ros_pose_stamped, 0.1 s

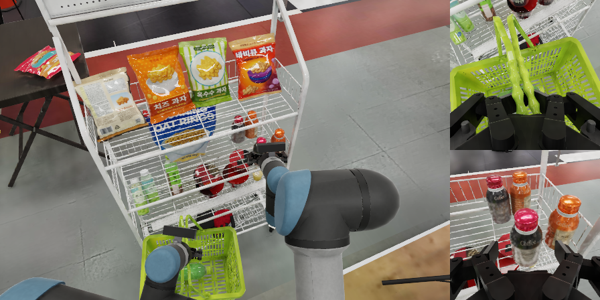R 791 -379 761, 80 -25 -54, -29 -96 1, 75. L 563 5 701, 41 -23 -88, -50 -86 0, 0. Camera 160 24 1656, 60 -23 -77, -37 -93 -1
right_pose: {position: {x: 0.7910, y: -0.3789, z: 0.7610}, orientation: {x: 0.869, y: -0.129, z: 0.472, w: 0.074}}
right_gripper: {position: 0.0749}
left_pose: {position: {x: 0.5630, y: 0.0050, z: 0.7010}, orientation: {x: 0.936, y: -0.254, z: 0.234, w: 0.062}}
left_gripper: {position: 0.0003}

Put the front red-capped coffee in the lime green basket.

right_pose: {position: {x: 0.7957, y: -0.3798, z: 0.7570}, orientation: {x: 0.869, y: -0.130, z: 0.472, w: 0.075}}
right_gripper: {position: 0.0747}
left_pose: {position: {x: 0.5630, y: 0.0050, z: 0.7011}, orientation: {x: 0.936, y: -0.254, z: 0.234, w: 0.062}}
left_gripper: {position: 0.0004}
